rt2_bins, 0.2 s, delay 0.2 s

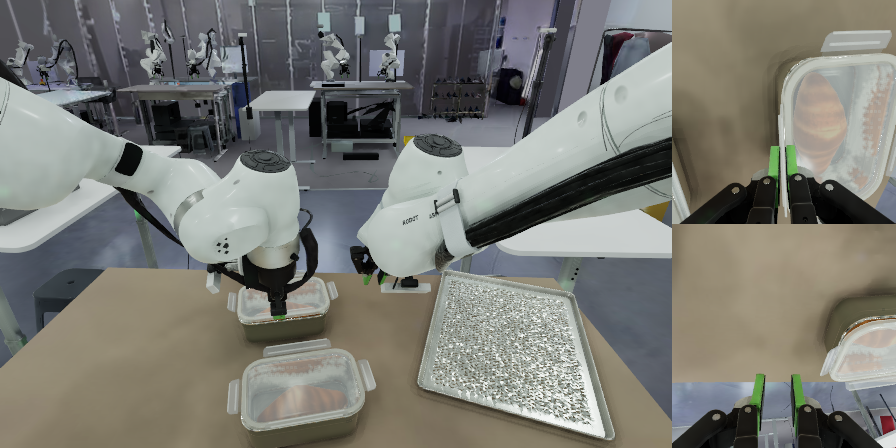R 583 -111 131, 38 20 -90, -17 98 14, 26. L 523 77 92, 26 6 -96, 94 19 26, 4. Camera -80 -44 573, 90 1 -44, 1 -100 -1

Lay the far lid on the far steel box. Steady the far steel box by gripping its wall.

0 129 126 128 128 128 128 177 128 128 127 128 128 128 205
